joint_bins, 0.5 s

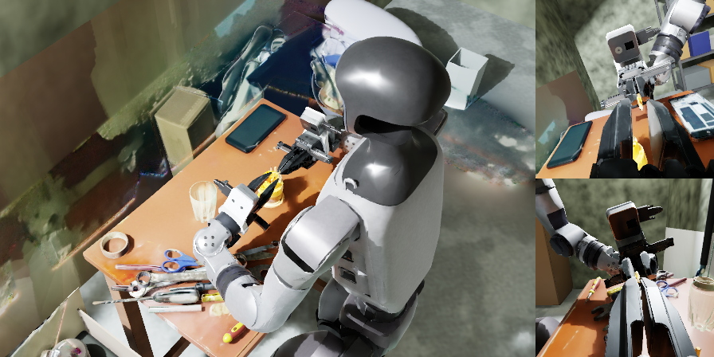R joints -29 -46 59 28 75 -44 77, 211 -60 129, 0 99 17, 100 0 -2, 2. L joints -23 22 -28 25 -30 -42 -73, 213 -27 129, -7 -98 17, -94 1 -33, 12. Camera -278 606 1049, 41 -52 -75, -79 -61 -1

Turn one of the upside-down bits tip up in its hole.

128 128 128 128 128 128 128 0 129 128 129 127 129 128 129 0
